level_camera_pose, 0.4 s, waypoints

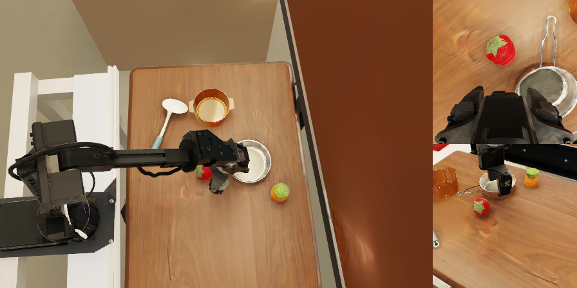R 19 759 176, -1 100 1, 54 0 84, 55. Camera 829, 0 95 30, 100 0 0
R505690294499600501554500584055

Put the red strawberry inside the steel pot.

R490691298500600500503500600056
